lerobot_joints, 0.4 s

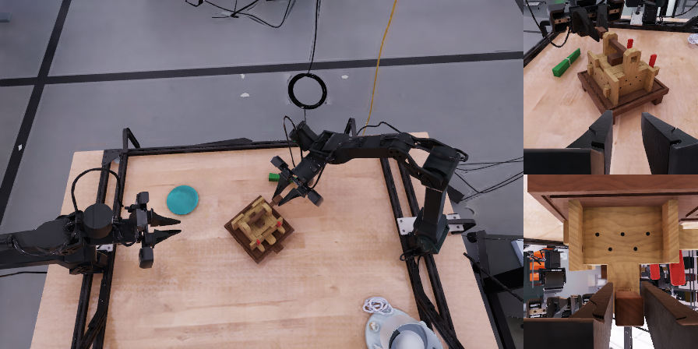R joints -38 111 64 -16 -64 122, 122 -60 119, -57 72 -39, -79 -62 2, 17. L joints 11 28 15 -10 1 -1, 43 207 174, 15 -91 -38, -99 -16 1, 20. Camera -231 -5 996, 44 -1 -90, -6 -100 -1
{"right_j1.pos": -38.2, "right_j2.pos": 111.5, "right_j3.pos": 64.5, "right_j4.pos": -15.5, "right_j5.pos": -63.8, "right_j6.pos": 122.0, "right_grip.pos": 20, "left_j1.pos": 10.8, "left_j2.pos": 28.2, "left_j3.pos": 15.3, "left_j4.pos": -9.5, "left_j5.pos": 1.4, "left_j6.pos": -0.5, "left_grip.pos": 23}

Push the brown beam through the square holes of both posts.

{"right_j1.pos": -37.1, "right_j2.pos": 111.7, "right_j3.pos": 64.5, "right_j4.pos": -13.5, "right_j5.pos": -63.3, "right_j6.pos": 124.2, "right_grip.pos": 1, "left_j1.pos": 10.8, "left_j2.pos": 28.2, "left_j3.pos": 15.3, "left_j4.pos": -9.5, "left_j5.pos": 1.4, "left_j6.pos": -0.5, "left_grip.pos": 22}
